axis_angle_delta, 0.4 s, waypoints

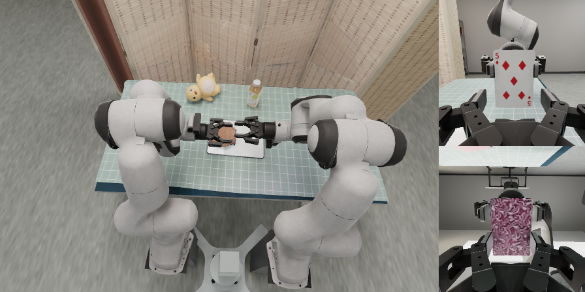R 426 11 233, -6 100 -1, -100 -6 -1, 50. L 425 43 201, 6 -100 0, -100 -6 0, 73. Camera -173 49 1139, 49 3 -87, 10 -99 2

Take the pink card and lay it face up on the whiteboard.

right position: 0.0 0.0 0.0; gripper: 3.0
left position: 0.0 -0.8 0.2; rotation: 0.15 -0.99 0.04 0.4; gripper: 3.0
